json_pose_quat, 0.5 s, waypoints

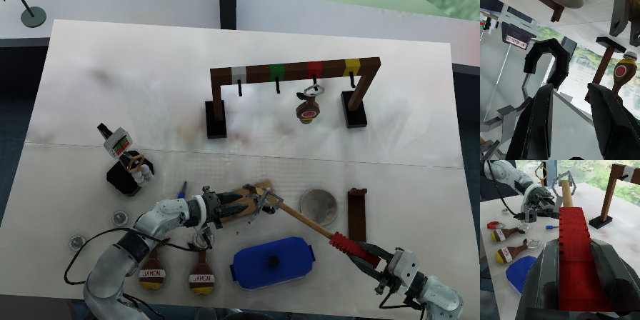R 234 -194 282, 50 85 -16, 87 -50 1, 22. L 352 33 163, 32 -87 -37, 82 45 -36, 27. Camera 73 27 1132, 37 1 -93, 6 -100 1
{"right": {"position": [0.234, -0.194, 0.282], "rotation": [0.321, -0.659, -0.383, -0.562], "gripper": 0.022}, "left": {"position": [0.352, 0.033, 0.163], "rotation": [0.390, 0.329, 0.758, -0.407], "gripper": 0.027}}

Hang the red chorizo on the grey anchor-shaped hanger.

{"right": {"rotation": [0.321, -0.658, -0.383, -0.563], "gripper": 0.000}, "left": {"position": [0.350, 0.045, 0.175], "rotation": [0.557, 0.156, 0.686, -0.441]}}
